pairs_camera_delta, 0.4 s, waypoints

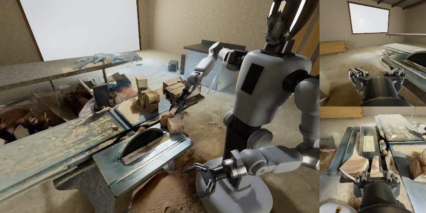R 94 42 1134, -57 82 1, -60 -42 68, 57. L 103 318 627, -95 31 -2, -18 -51 84, 102. Camera 720, 0 -85 -53

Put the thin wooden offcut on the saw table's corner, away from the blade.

R: position x=-21 y=+31 z=+2 rotation rx=+0.2 ry=-0.1 rz=-0.1 grip=-1
